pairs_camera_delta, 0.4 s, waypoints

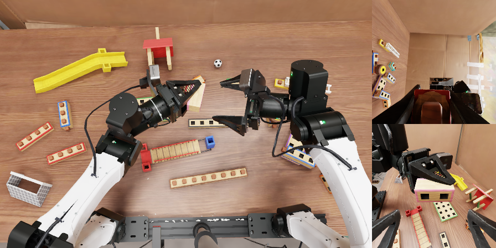R 83 -54 610, -93 -12 35, 24 -91 33, 84. L 23 -87 632, 85 -50 18, -1 -35 -94, 31. Camera 872, -1 -34 -94

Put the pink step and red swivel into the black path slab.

R: position x=-25 y=-7 z=+3 rotation rx=+0.5 ry=-1.9 rz=-0.7 grip=+1 | L: position x=+0 y=+0 z=+0 grip=-31
